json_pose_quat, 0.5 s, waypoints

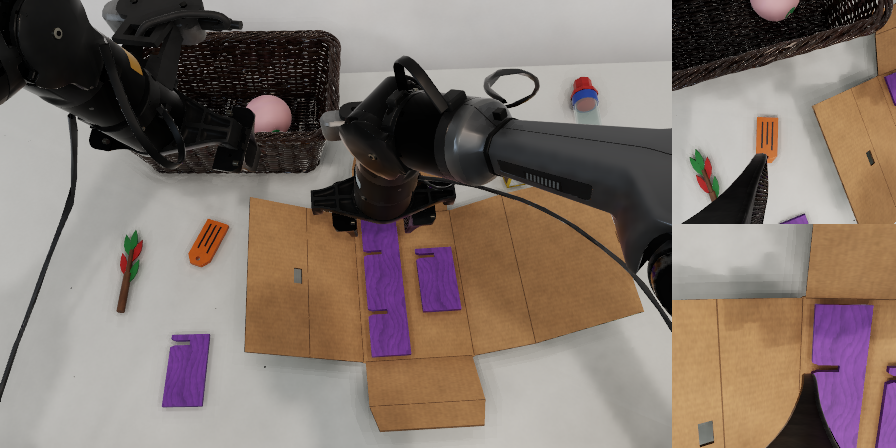R 332 -17 67, 15 0 -99, 4 -100 0, 54. L 340 156 204, 31 -22 -93, -32 -94 12, 100. Camera 6 11 625, 50 4 -86, -1 -100 -5
{"right": {"position": [0.332, -0.017, 0.067], "rotation": [0.000, 0.997, 0.021, 0.073], "gripper": 0.054}, "left": {"position": [0.340, 0.156, 0.204], "rotation": [0.086, 0.970, -0.148, 0.173], "gripper": 0.100}}

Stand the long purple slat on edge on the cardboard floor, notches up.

{"right": {"position": [0.340, -0.018, 0.013], "rotation": [-0.004, 0.997, 0.017, 0.074], "gripper": 0.053}, "left": {"position": [0.340, 0.155, 0.205]}}
